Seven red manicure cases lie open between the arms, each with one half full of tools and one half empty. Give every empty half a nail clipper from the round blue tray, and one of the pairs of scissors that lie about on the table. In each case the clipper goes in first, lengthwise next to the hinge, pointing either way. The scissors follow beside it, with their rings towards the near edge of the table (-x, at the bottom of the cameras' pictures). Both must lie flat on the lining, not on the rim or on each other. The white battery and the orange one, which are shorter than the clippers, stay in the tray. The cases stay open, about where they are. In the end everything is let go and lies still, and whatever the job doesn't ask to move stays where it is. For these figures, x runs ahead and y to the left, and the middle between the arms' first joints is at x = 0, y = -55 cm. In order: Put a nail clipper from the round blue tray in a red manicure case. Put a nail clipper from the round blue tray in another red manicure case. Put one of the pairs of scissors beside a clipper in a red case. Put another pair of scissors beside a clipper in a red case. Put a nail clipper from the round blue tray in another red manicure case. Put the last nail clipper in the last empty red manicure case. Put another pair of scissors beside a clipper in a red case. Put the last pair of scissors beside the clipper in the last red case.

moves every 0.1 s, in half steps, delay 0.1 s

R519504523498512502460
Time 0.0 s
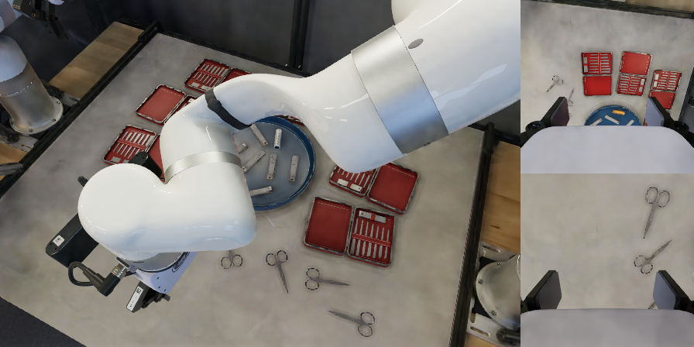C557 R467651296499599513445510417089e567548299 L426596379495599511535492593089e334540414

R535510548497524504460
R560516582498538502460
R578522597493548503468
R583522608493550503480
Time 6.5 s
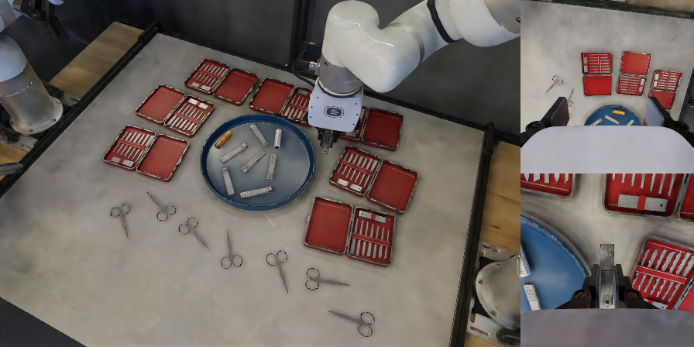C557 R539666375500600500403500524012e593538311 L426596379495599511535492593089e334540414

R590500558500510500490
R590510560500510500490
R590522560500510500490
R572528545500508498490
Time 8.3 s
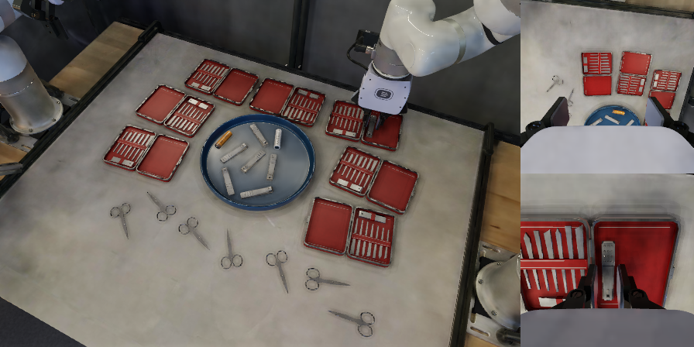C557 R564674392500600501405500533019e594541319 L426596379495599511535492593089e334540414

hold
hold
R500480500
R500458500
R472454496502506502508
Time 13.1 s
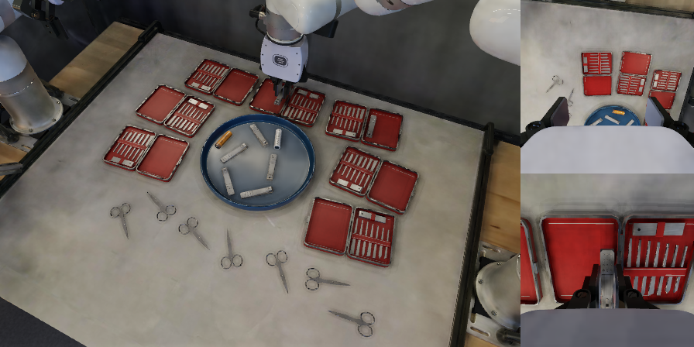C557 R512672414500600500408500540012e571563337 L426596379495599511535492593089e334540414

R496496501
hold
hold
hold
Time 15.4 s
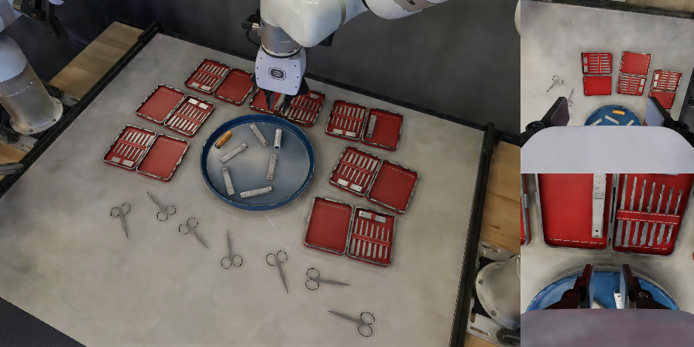C557 R507665390500600501404500529027e575552325 L426596379495599511535492593089e334540414

R487502371498484500500
R487504371498484500500
R491508399500488498500
R495512428500490498500
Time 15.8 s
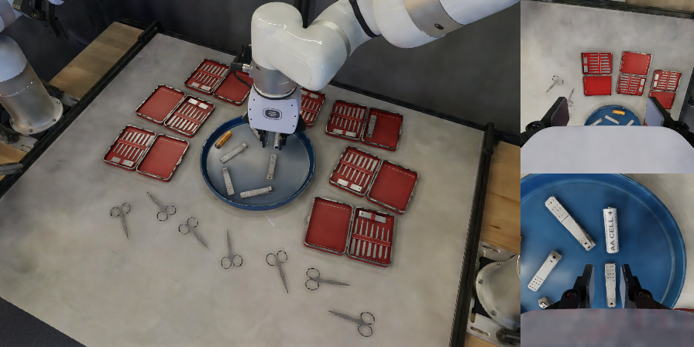C557 R504665368499600500402499520027e578546316 L426596379495599511535492593089e334540414

R499508465
R500502490
hold
hold
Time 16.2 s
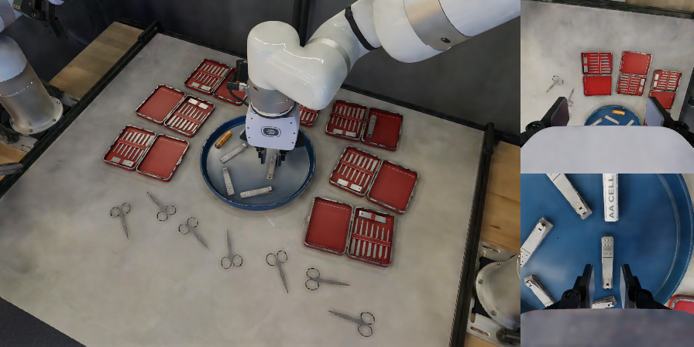C557 R504667361500600500401500516027e578545314 L426596379495599511535492593089e334540414

R502520500
R502542500
R505542497
R505528497
R500514500
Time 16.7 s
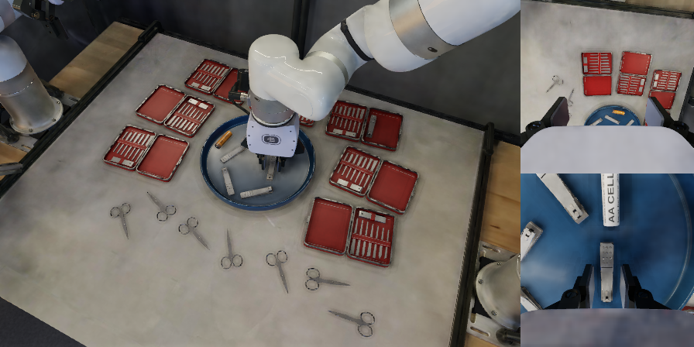C557 R504673361500600500401500516027e576547316 L426596379495599511535492593089e334540414

R500510498
R500504498500500500473
R500502500500500500473
R500502500500500500484
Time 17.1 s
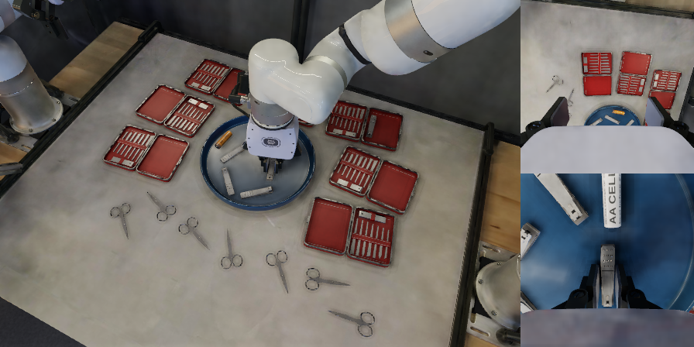C557 R504675361500600500401500516012e575547316 L426596379495599511535492593089e334540414

R500502500500500500489
R500502498500500500489
R500500498500500500489
R502500500
hold
R500480498
R500458500
R520450499500504502490
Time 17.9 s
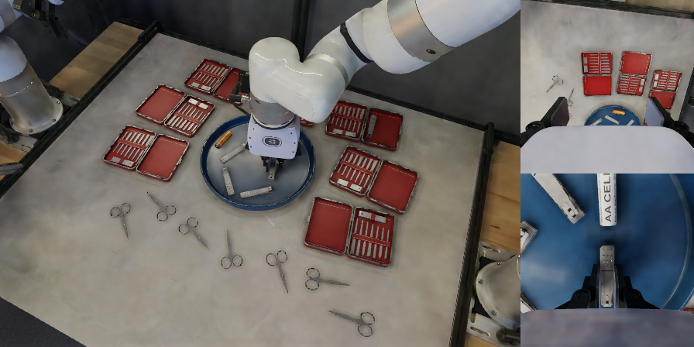C557 R505671361501600500401501516013e578545315 L426596379495599511535492593089e334540414

R547456495500508502490
R584478491500514500490
R605494486500518500490
R618502484500518498490
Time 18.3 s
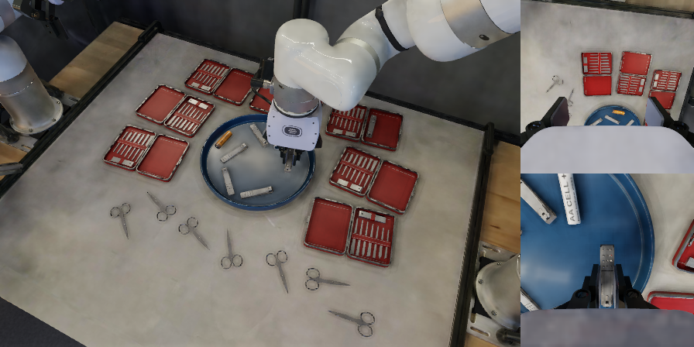C557 R520665359499600500403499525013e588539308 L426596379495599511535492593089e334540414

R616502481500518498490
R616502481498518500490
R616502483498518500490
R614512483500520500490
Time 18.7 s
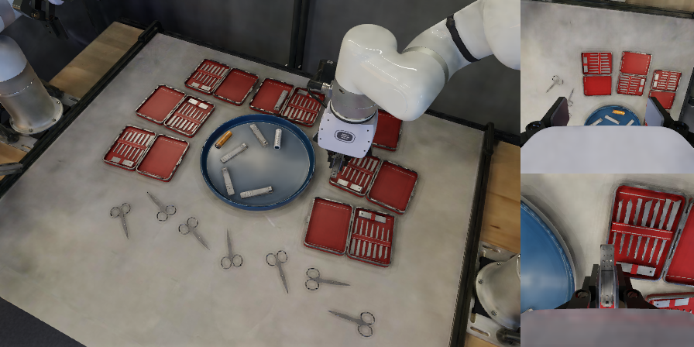C557 R544666356500600500407500538013e601535301 L426596379495599511535492593089e334540414

R612524483500518500490
R590530483498514498490
R563528487500510500490
R531516495
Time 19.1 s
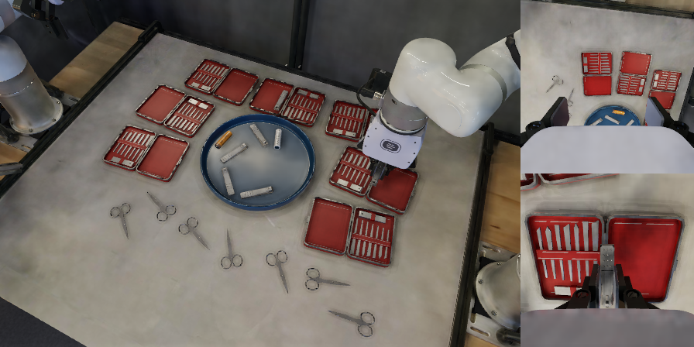C557 R562671354500600501412499547013e609534296 L426596379495599511535492593089e334540414

R511504496
hold
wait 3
R500510502
R500520502
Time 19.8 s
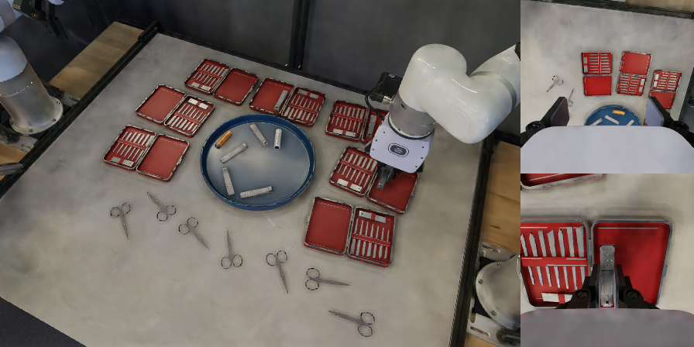C557 R563672353499600501412499548013e609534296 L426596379495599511535492593089e334540414

R502518498
R502510498
R500504500498502498514
R500502500498502498507
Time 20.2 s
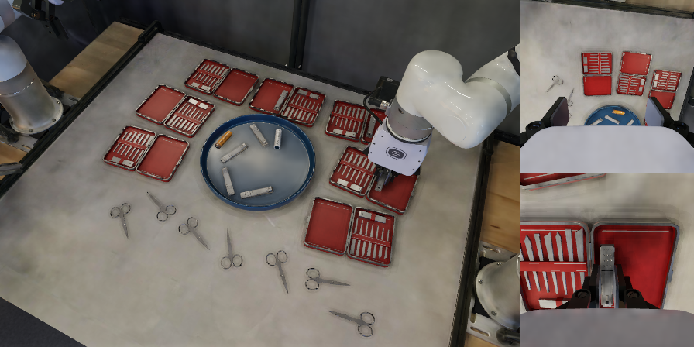C557 R564675353500600500413500549014e607534298 L426596379495599511535492593089e334540414

hold
hold
hold
hold
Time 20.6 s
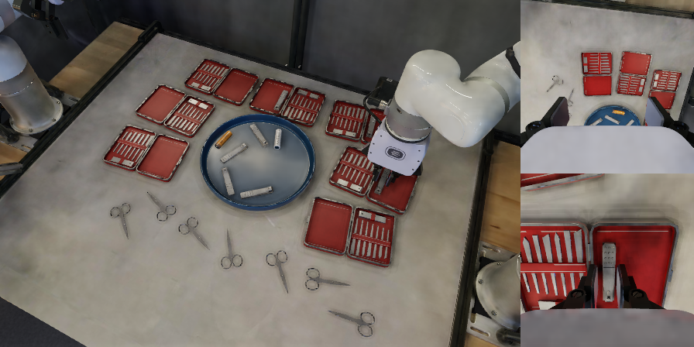C557 R563675353501600500413500549019e608534297 L426596379495599511535492593089e334540414

R500480498
R500458500
R467454501502510502507
R438460499502520502507
R402478491502528502505
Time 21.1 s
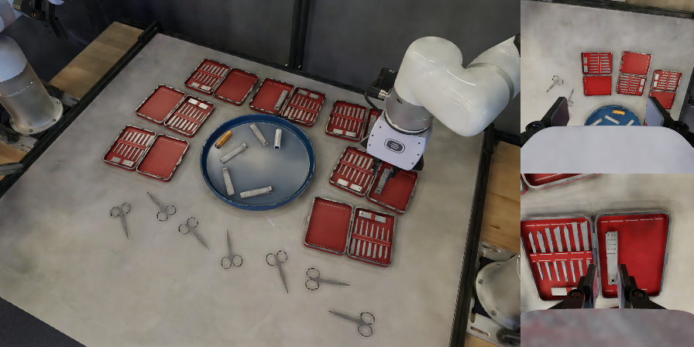C557 R558667352501600499417501556024e608534295 L426596379495599511535492593089e334540414

R376492489502538502500
R371500484500536500500
R370498488500536500500
R370498488500538500500
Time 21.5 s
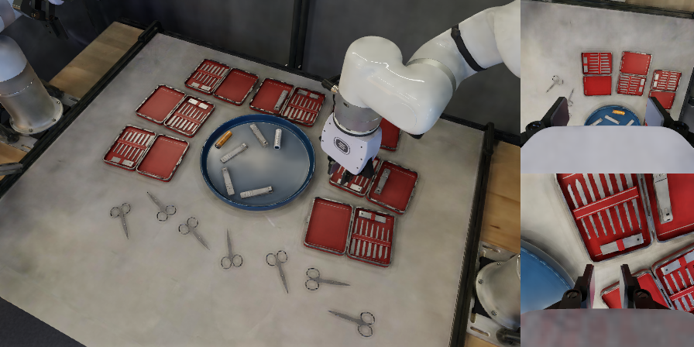C557 R532666349500600500439501580025e598536301 L426596379495599511535492593089e334540414

R368498488502538500500
R368498488502536502500
R368496488500536502500
R400502493500528502500
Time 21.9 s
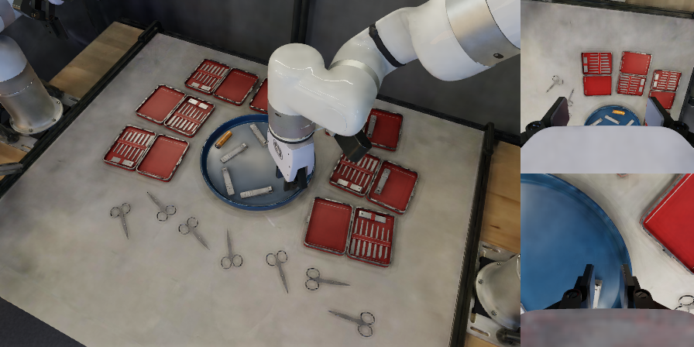C557 R505666346501600500467501594025e584541308 L426596379495599511535492593089e334540414

R426506497502518502500
R467506501500510500500
R490500500
hold
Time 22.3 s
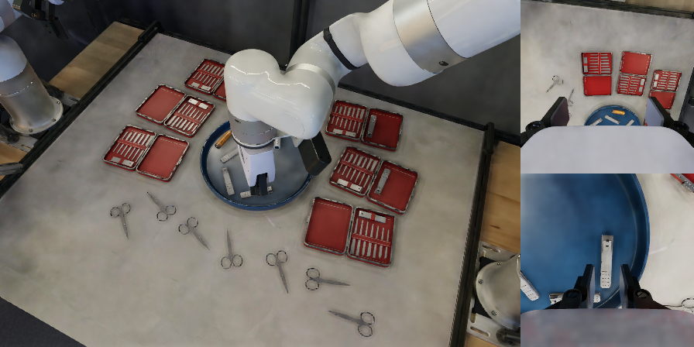C557 R496667345500600500474500597025e576545310 L426596379495599511535492593089e334540414

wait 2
R502520502
R502542502
R504542501
R502528498
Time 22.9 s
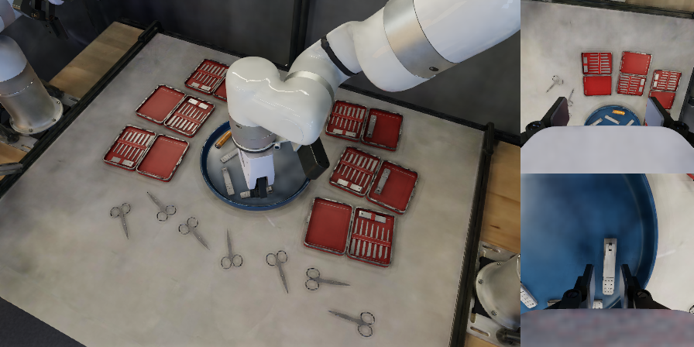C557 R496673346500600500475500597025e574546311 L426596379495599511535492593089e334540414

R500514500
R502508500
R500504500500500500475
R500504498500500500475
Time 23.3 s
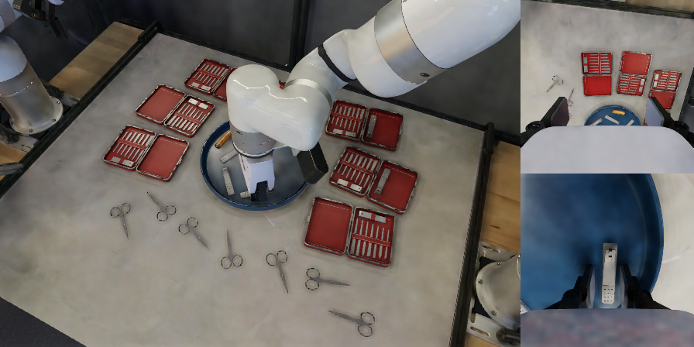C557 R496675346500600500475500597016e573547312 L426596379495599511535492593089e334540414

R500502498500500500485
R502502498500500498489
R502502498500500498489
R500502500500500500489
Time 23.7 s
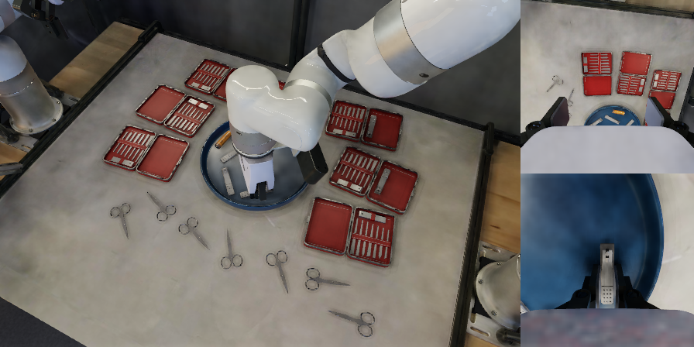C557 R496675346500600500475500597012e573547312 L426596379495599511535492593089e334540414

hold
hold
hold
R502480500
R502460500
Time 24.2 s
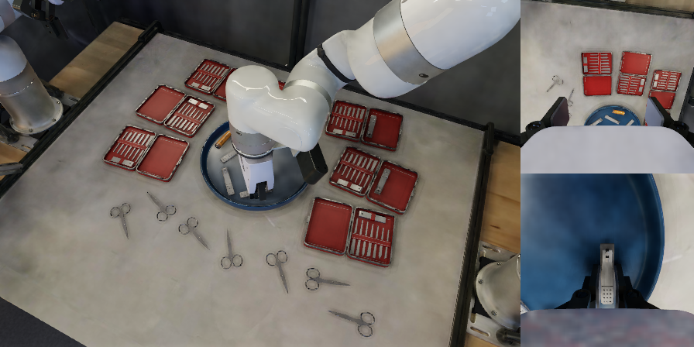C557 R497674345501600499475501597013e575546311 L426596379495599511535492593089e334540414

R518450491502484502490
R540454480502468502490
R574476467500452500490
R593492458500438500490
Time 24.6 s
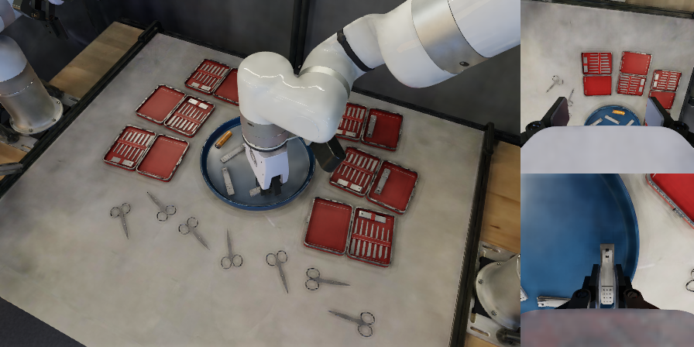C557 R503666342500600500457500590013e582541307 L426596379495599511535492593089e334540414

R605500451500438500490
R603500451500438500490
R605514451500438498490
R602526453500438498490
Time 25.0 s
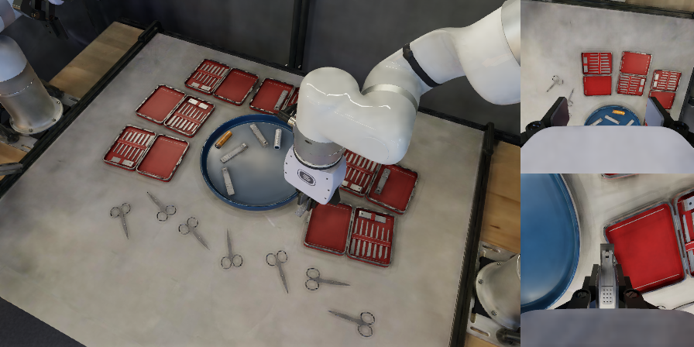C557 R526666332499600500415499553013e598536298 L426596379495599511535492593089e334540414

R583530462498454498490
R557526474500470500490
R526514488500484500490
R509504495
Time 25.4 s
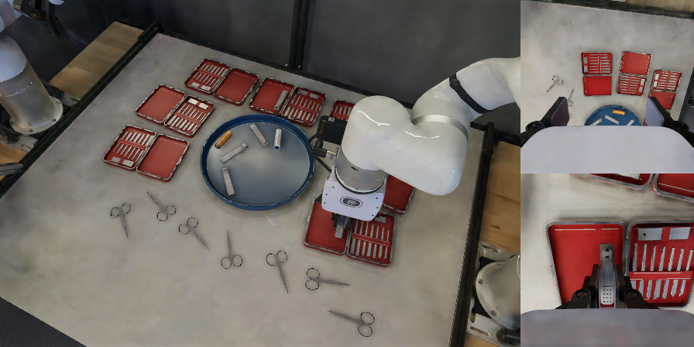C557 R539672326501600500404501529012e605534294 L426596379495599511535492593089e334540414

R498498502
R498496502
R498496502
hold
hold
